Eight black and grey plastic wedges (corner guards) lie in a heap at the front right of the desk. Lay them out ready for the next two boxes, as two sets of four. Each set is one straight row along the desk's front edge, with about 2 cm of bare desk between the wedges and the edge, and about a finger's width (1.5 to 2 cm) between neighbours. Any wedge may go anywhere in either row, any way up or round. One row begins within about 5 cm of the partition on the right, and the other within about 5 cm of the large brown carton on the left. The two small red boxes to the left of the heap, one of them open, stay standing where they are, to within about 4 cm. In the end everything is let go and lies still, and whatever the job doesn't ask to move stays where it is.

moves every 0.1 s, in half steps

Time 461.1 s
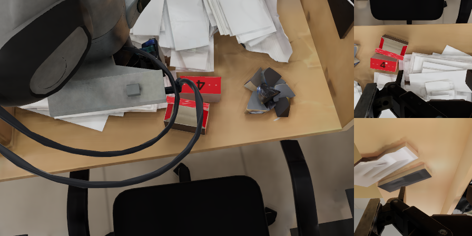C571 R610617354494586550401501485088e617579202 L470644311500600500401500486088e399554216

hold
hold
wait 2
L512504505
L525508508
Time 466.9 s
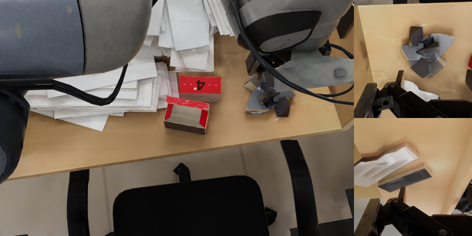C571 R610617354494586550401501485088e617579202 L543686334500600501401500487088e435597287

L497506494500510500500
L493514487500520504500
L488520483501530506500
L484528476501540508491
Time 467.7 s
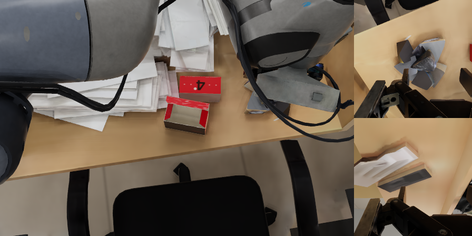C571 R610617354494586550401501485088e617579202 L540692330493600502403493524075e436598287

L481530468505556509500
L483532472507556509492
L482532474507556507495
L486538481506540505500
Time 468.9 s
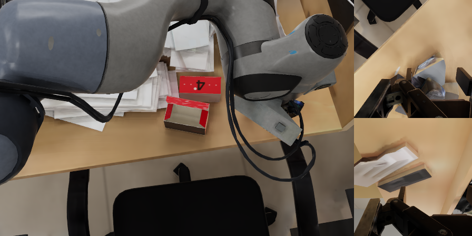C571 R610617354494586550401501485088e617579202 L535709326488599507417486555066e436600288

L500522500
L500520498
L500518498
L500520498
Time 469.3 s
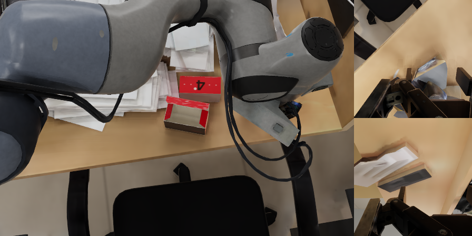C571 R610617354494586550401501485088e617579202 L535712326488599506417486555066e436602289

L500520498
L502518498
L502514498
L502510498
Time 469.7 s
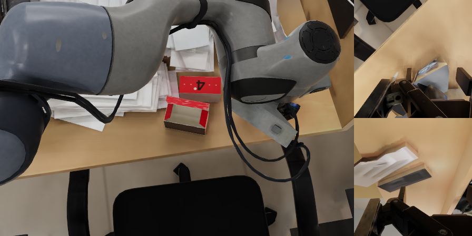C571 R610617354494586550401501485088e617579202 L534714326488599506418486555066e437602289

L502506498
L502504498
L500502496
hold
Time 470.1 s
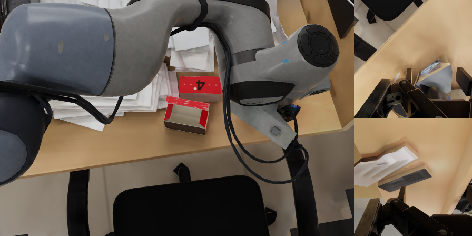C571 R610617354494586550401501485088e617579202 L535715326489599508418487556066e437602289

L496498498
L496494500
L496492502
L496492502
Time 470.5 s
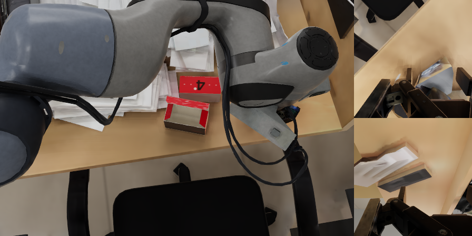C571 R610617354494586550401501485088e617579202 L535715326489599508418487556066e437602289

L496494502
L498496500
hold
hold
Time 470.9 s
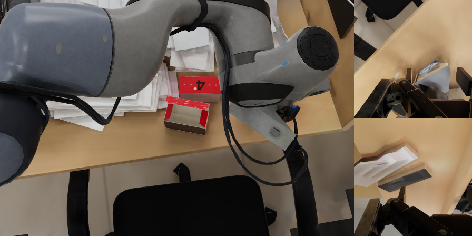C571 R610617354494586550401501485088e617579202 L535714326489599509418486555066e436601288

hold
hold
L500502498498500500460
L502502498498500500460
L502502498498500500460
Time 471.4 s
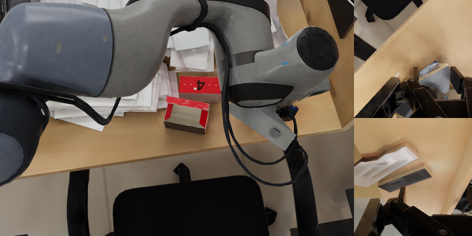C571 R610617354494586550401501485088e617579202 L534714326489599509418486555049e436601288

L502502498498500500460
L500504498498500500460
L500504498498500500460
L500504498498500500460
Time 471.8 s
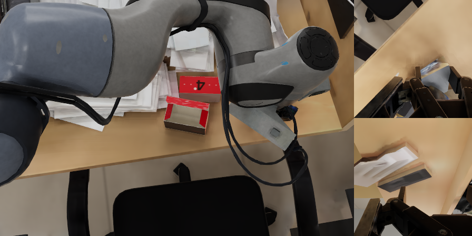C571 R610617354494586550401501485088e617579202 L534714326489599509418486555044e436601288

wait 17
L502496500
L502488498
L504470498
L504450498
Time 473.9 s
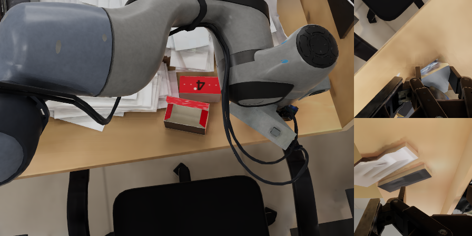C571 R610617354494586550401501485088e617579202 L535714326490599507417487555044e436601288

L498426498
L492402501
L462370498506488501490
L432348496506476501490
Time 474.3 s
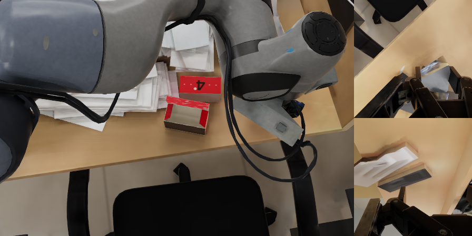C571 R610617354494586550401501485088e617579202 L536705324491600504416490553044e434597287

L432376496508480503490
L400380491508472505490
L381388481508466505490
L372412476508460503490
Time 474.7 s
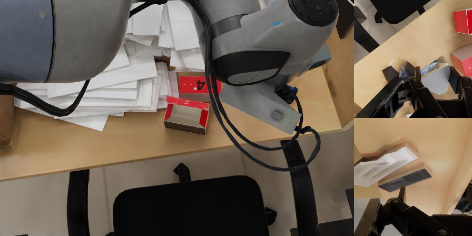C571 R610617354494586550401501485088e617579202 L528691324491600502411491544044e427585285

L364432477510460503490
L366450477512460503490
L397468482512470503490
L401474481510470503490
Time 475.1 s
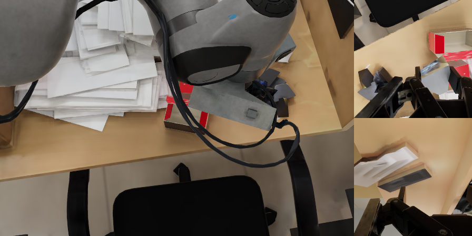C571 R610617354494586550401501485088e617579202 L511685321490599500404490526044e416572278

L403476481510468501490
L395476480510464501490
L413474488512472501490
L407474487512470501490
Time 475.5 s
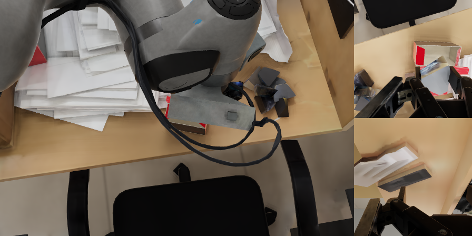C571 R610617354494586550401501485088e617579202 L500685318490599498401490512044e410566273

L403474485512468501490
L391476482512462501490
L411476490512472503490
L405476489514470503490
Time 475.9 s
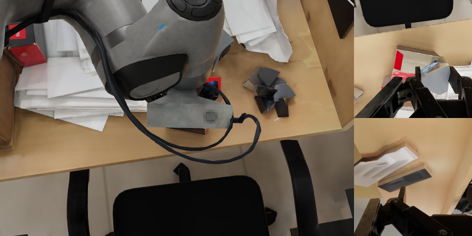C571 R610617354494586550401501485088e617579202 L489684316490599495401490498044e406561265

L403478487514468503490
L393482484514462503490
L383488485514460505490
L377492486514460505490
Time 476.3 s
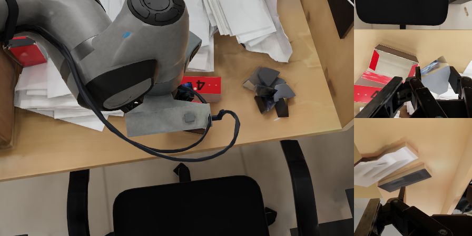C571 R610617354494586550401501485088e617579202 L478685312490599493402489481044e402557257

L377496488514460505490
L404492495514470505490
L406494495516470505490
L406498493514468505490
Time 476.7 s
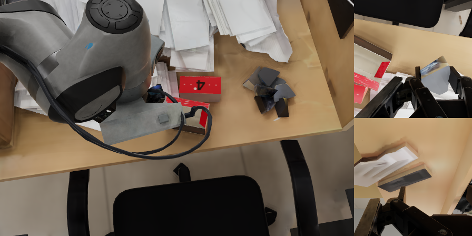C571 R610617354494586550401501485088e617579202 L465687310490599492406488467044e400554249

L397504488514464505490
L410500494514470505490
L406500493514470505490
L404500493514468505490
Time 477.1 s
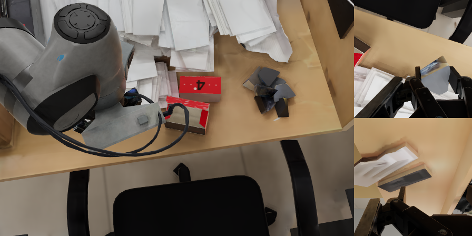C571 R610617354494586550401501485088e617579202 L454691308490599491412487454044e399553243

L394502490513464507490
L412498494513470507490
L408498493513470507490
L406500493512468505490
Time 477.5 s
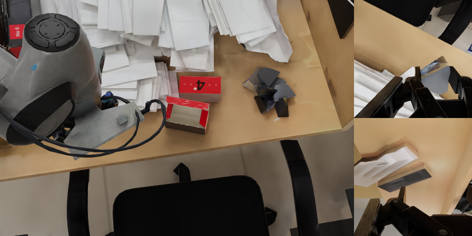C571 R610617354494586550401501485088e617579202 L444694306489599489419485443044e397552239

L396504490512464505490
L412500496512470505490
L408500493514470505490
L408502491513468507490
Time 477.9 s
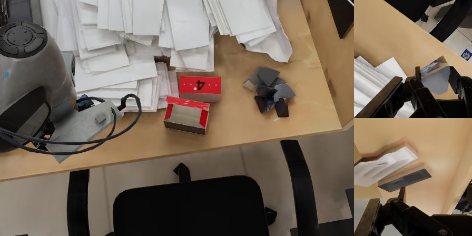C571 R610617354494586550401501485088e617579202 L433697304490599488428484432044e396552236

L399504488511464507490
L414500492511472507490
L414510494511472507490
L418518494511472507490
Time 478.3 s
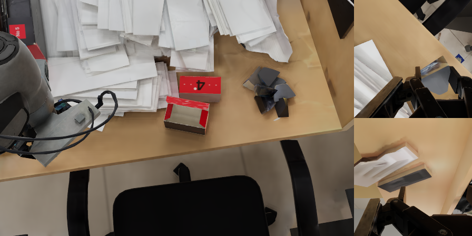C571 R610617354494586550401501485088e617579202 L422701302490599487439483423044e396552234

L418526492511470507490
L424524493509474507490
L442528497507482507490
L458528500508490505490
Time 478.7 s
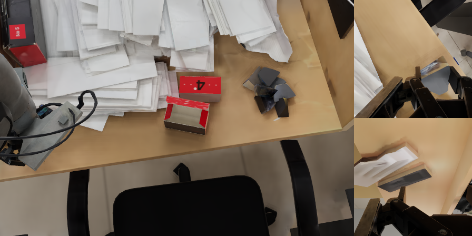C571 R610617354494586550401501485088e617579202 L412706300491599487450484415044e395552236

L474522504506496505490
L482524502506498505490
L484522502506498505490
L486520503506498505490
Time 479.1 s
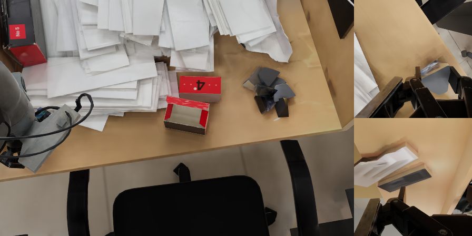C571 R610617354494586550401501485088e617579202 L410710300491599487451485414044e395552241

L486514503506500505490
L488514503505500507490
L488512503505500507490
L488510503506500505490
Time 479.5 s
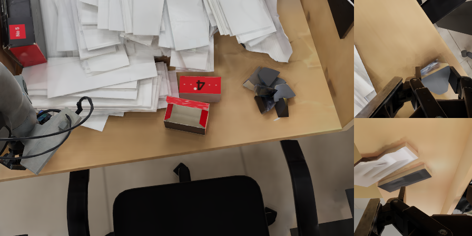C571 R610617354494586550401501485088e617579202 L410712299490599487451484414044e394553245

L490508503506500505490
L487508505506500505490
L487504505506500505490
L489500505506500505490
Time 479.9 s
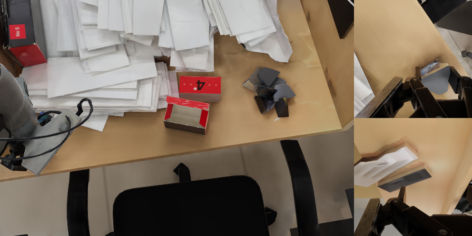C571 R610617354494586550401501485088e617579202 L410714299490599487452484414044e394553247

L491498505506500505490
L491496505506500505490
L491496507506500505490
L491496507506500505490
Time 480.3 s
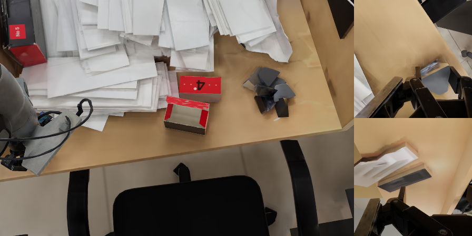C571 R610617354494586550401501485088e617579202 L409714299490599488452484414044e394553248

L491496505506500503490
L494496503
L494496499
L494496497
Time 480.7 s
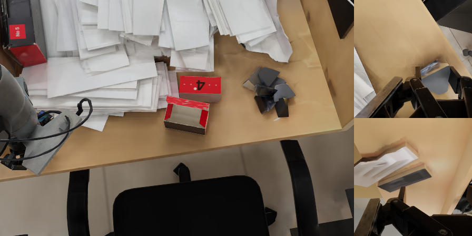C571 R610617354494586550401501485088e617579202 L409714300490599489452485414044e394553248

L494496497
L494496497502500502518
L494496497502500502518
L494496497500500502518
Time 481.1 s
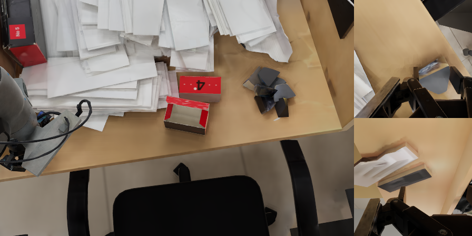C571 R610617354494586550401501485088e617579202 L409714299489599489452485414055e394553247

L496496502500500502513
L498494504
L500496504
hold
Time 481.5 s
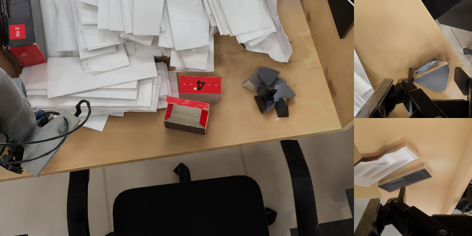C571 R610617354494586550401501485088e617579202 L408713300489599490452486413062e394553246

hold
hold
hold
hold
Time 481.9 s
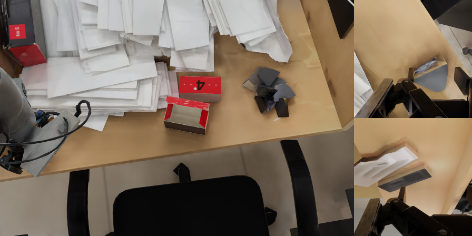C571 R610617354494586550401501485088e617579202 L408713299488599490452485414062e394553246

hold
L502498502
L504498504
L502500502
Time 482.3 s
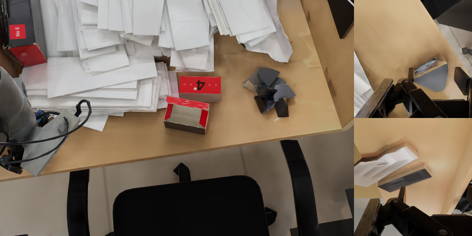C571 R610617354494586550401501485088e617579202 L408713299488599489452485414062e394553246

hold
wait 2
L502494500
L502488500
L508470503
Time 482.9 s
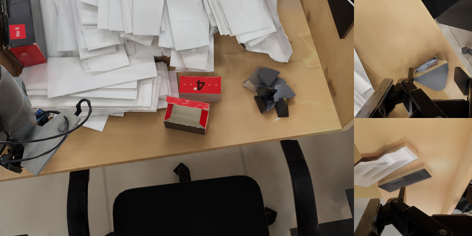C571 R610617354494586550401501485088e617579202 L408713300488599489452485414062e394553246

L514452505500502498500
L547424512501518494500
L575404519501532492500
L592408523501540490495
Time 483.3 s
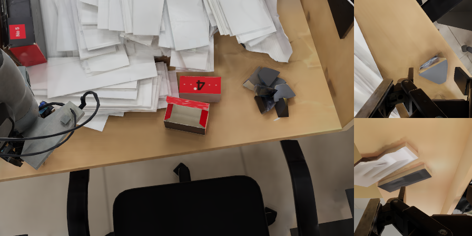C571 R610617354494586550401501485088e617579202 L414704302487599489446484417062e396552236

L598422521501542490495
L591444517499540490495
L591462515495538487500
L595470515493540487500
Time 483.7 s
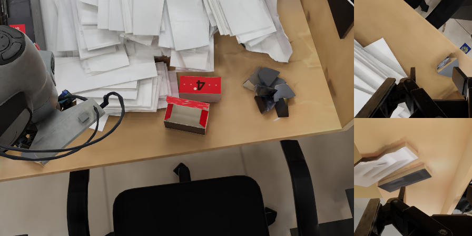C571 R610617354494586550401501485088e617579202 L425693306487599494431486429057e396552228

L593476513493538487500
L601480514491540487495
L605484514491540487495
L599492513489538487495
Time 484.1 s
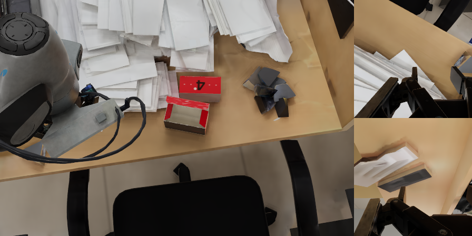C571 R610617354494586550401501485088e617579202 L437688309489599497418489443052e396552229

L601494515489538489500
L603496518489542489500
L595498519489538491500
L599500519489540491495
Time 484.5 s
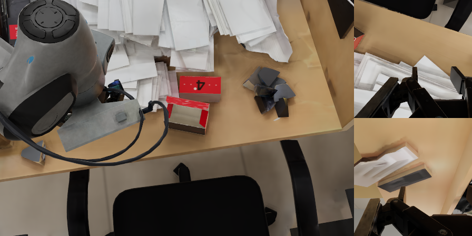C571 R610617354494586550401501485088e617579202 L450684311491600497409491459052e397552234

L602502522489542491495
L597504519491540491495
L601508519491542491500
L605510520491544491500
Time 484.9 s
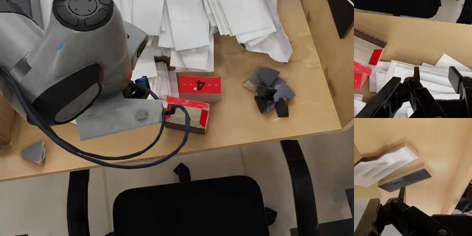C571 R610617354494586550401501485088e617579202 L462682315492600499403492476047e399553241

L595512519491540491500
L599516519489540493500
L602518522489542493500
L595520519491538493500
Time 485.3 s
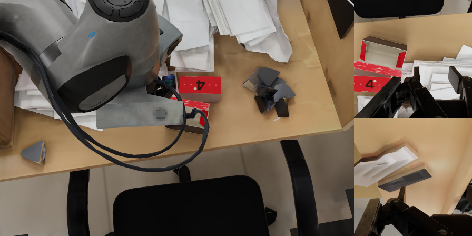C571 R610617354494586550401501485088e617579202 L474681318494600500400494495047e401555250

L603524520491540493500
L605526520491542493500
L597526519489540493500
L601528519489542493500
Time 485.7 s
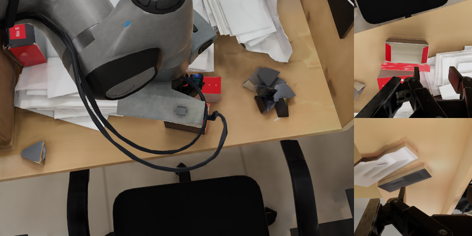C571 R610617354494586550401501485088e617579202 L486680321495600501401495514047e404558259

L602530522491542493500
L595532519490538495500
L601534517490540495500
L605536520490544495500
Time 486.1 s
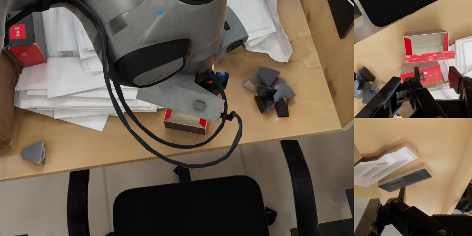C571 R610617354494586550401501485088e617579202 L498680324497600501405497532047e408562268

L595538519492540495500
L598546521492540495500
L598554521492542497500
L592556521492540497500
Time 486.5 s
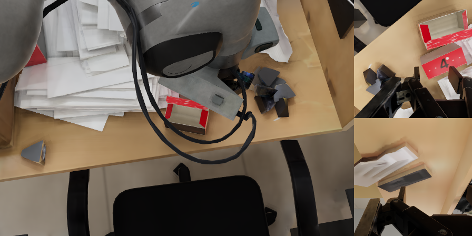C571 R610617354494586550401501485088e617579202 L510681327499600502413498549047e413569275

L598564521492540497500
L600568521492542497500
L594570521494538497500
L593570519494538497500
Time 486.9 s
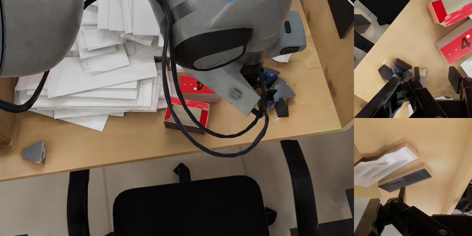C571 R610617354494586550401501485088e617579202 L522685330501600503423499564047e420577282

L585570518494536499500
L575566515494532499500
L561560512494526499500
L551558509494522499500
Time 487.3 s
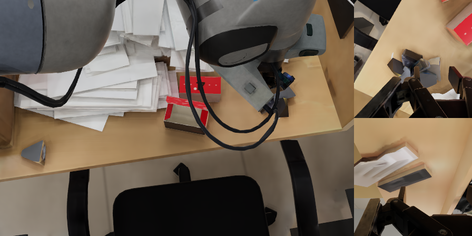C571 R610617354494586550401501485088e617579202 L532688333502600503432500573047e426585285

L544554506496520502500
L538554504496518502500
L534552501496516502500
L532552499496516502500
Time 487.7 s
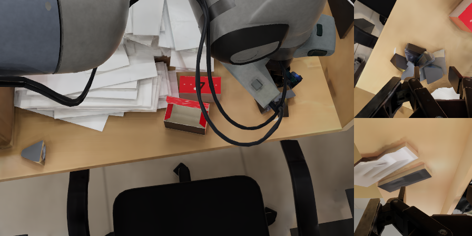C571 R610617354494586550401501485088e617579202 L536689334502600503437499577047e429589286

L524552498496514502500
L524552498494514501500
L524554498494514501500
L522554498496512502500
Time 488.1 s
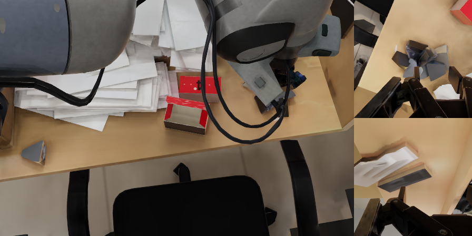C571 R610617354494586550401501485088e617579202 L538690335503600503439499579047e430591287

L520552496496510502500
L515552493496508502500
L511548493496508502500
L509548493496508502500
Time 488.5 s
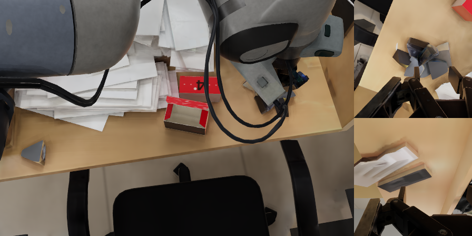C571 R610617354494586550401501485088e617579202 L539691335503600503441499580047e432593287

L507546495496508502500
L509542493496506502500
L509532495
L508516497
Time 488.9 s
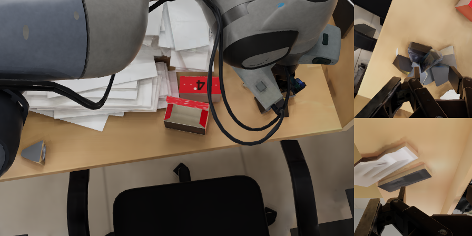C571 R610617354494586550401501485088e617579202 L540696334501600501443500582047e433596288

L506502501
L502492502
L500490502
L498492498
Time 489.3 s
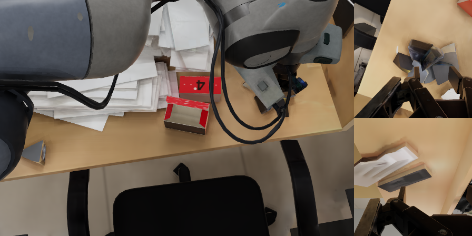C571 R610617354494586550401501485088e617579202 L541697335502600501443500582047e434597288

L496494496
L494496495
L494496495
L494496495
L494498495
L495498493
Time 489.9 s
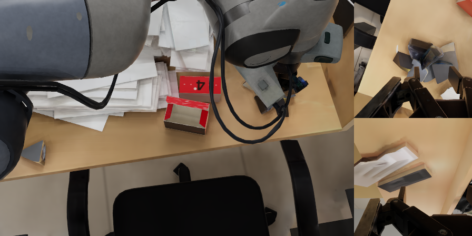C571 R610617354494586550401501485088e617579202 L541696335502600501443500582047e434597288

L495500493
L494500495
L496502498
hold
